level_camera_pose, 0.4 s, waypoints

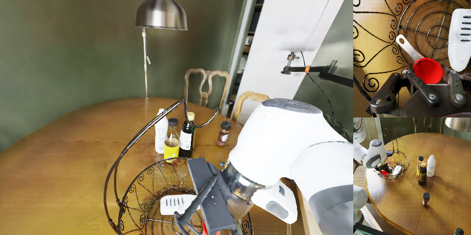R 115 414 174, -20 98 -7, -16 4 99, 59. Camera 461, 3 50 87, 100 -6 0
R529603294480598493484504599059

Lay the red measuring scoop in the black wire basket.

R525605293477597495489502599019
